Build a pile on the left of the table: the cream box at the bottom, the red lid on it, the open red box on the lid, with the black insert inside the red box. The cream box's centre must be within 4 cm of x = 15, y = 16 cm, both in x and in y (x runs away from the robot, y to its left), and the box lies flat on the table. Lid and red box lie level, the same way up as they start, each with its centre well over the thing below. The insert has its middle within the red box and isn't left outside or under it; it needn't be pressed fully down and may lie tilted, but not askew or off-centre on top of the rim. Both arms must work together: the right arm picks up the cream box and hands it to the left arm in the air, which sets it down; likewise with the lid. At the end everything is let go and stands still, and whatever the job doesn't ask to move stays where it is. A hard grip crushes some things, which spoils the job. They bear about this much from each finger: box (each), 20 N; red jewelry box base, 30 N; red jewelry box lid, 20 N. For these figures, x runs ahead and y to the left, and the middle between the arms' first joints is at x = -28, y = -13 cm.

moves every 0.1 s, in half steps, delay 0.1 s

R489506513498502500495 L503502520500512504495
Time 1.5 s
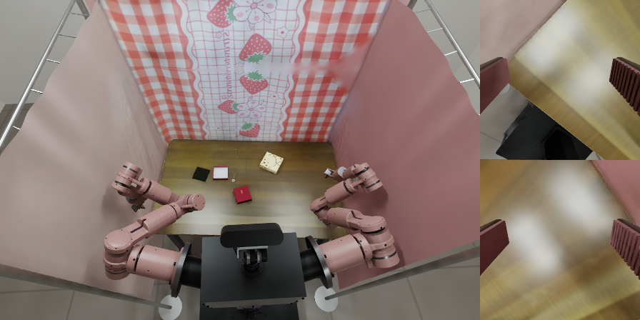C558 R609799405501595530577519439082e578772361 L387789377500596527572482567082e434751356

R481512525496502500495 L504504536502524508495
R457520550494502502490 L510508569501546514490
R442526571490504503490 L513512597501564520490
R430530580488504505490 L518512609503574522490
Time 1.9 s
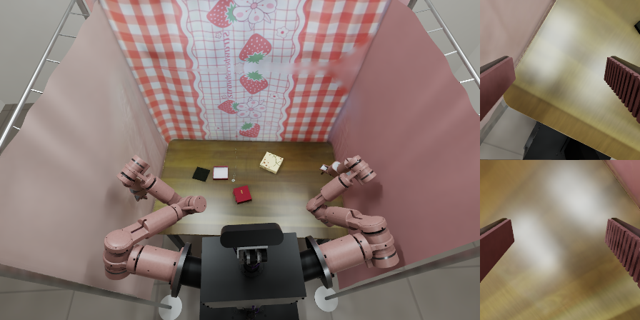C558 R604802414501596527575517436073e574769362 L389789390499596528589488544073e435752355

R425532588490504503490e465452518 L518514617503580522490
R419528588494502508490 L518514619501580524490
R417524588497502512490 L516512621503578524490
R417520588503502516490 L522514619505580524490e438510529
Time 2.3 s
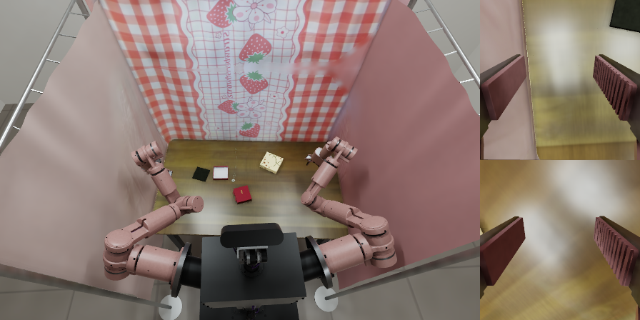C558 R587809434496598520571517432058e567759366 L396792416501595530598505481058e430754357

R415516588507500518490 L526516618505582524490e434504531
R415512584511498523490 L547518603509582522490
R413506584515498527490 L569516592515580521490
R411506583517498527490 L593520563517570515490
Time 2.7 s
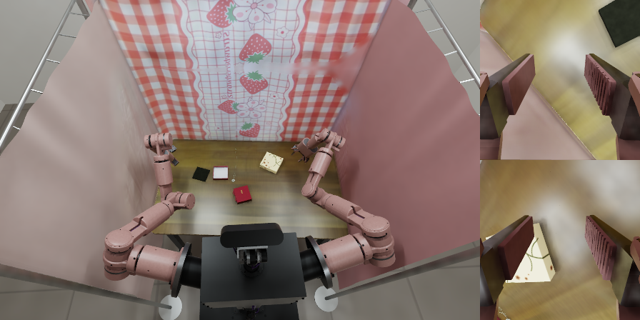C558 R567811453480594527568533435044e568752371 L406796441506593535564524427043e420755362

R412506581518498529490 L610522538518562509490
R426528566515500523490e526512509 L617522514520550503490
R441552553511500517490e534516510 L618520494520540497490
R471556526506498506490 L621522488518536497490
